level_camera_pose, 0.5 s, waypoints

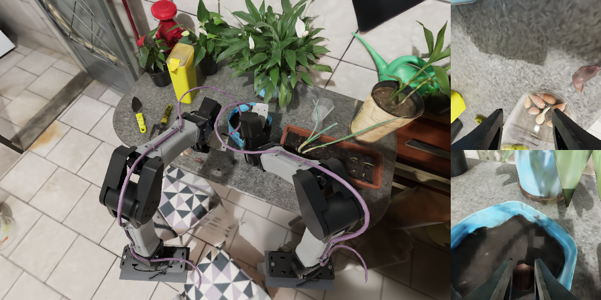R 121 695 480, 15 49 86, 99 -2 -16, 19. L -76 733 421, -5 93 37, -20 36 -91, 42. Camera 832, 1 89 46, 100 -1 0
R530674370515549586599498484019 L481683355495593537480536409042

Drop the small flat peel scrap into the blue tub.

R532674377518541590598499481015 L478688347492598518460513409041
